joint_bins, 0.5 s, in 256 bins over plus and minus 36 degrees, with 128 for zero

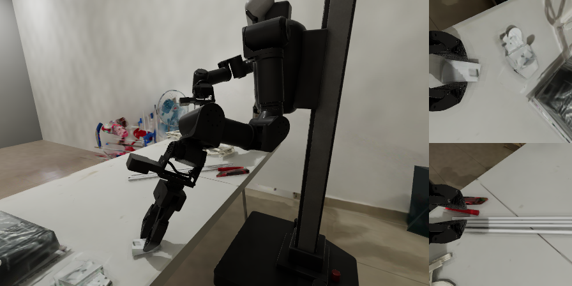R joints 101 -172 -85 -76 -141 63 -38, 280 114 139, -29 28 -91, 66 -64 -41, 18. L joints 4 6 65 -108 -10 78 -24, 158 673 18, 29 41 -86, 81 -58 0, 38. Camera -223 1008 421, 45 -85 -28, -88 -47 0

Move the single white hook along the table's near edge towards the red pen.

128 128 128 128 128 128 128 50 130 130 127 118 128 139 126 0
